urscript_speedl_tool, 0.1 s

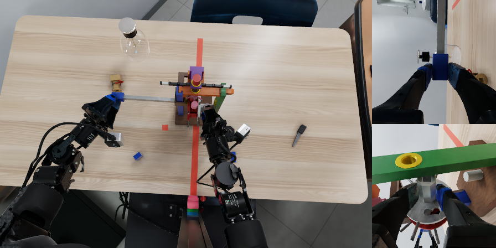R 59 651 190, -21 22 95, -2 97 -23, 22. L -192 632 212, 56 16 81, -3 98 -18, 20. Camera 762, 0 98 22, 100 0 0

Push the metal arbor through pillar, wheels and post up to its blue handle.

speedl(in_tool([0.008, 0.004, 0.008, 0.00, 0.00, 0.00]), a=5) # right
rq_move(255) # right
speedl(in_tool([0.000, 0.000, 0.000, 0.00, 0.00, 0.00]), a=5) # left
rq_move(255) # left
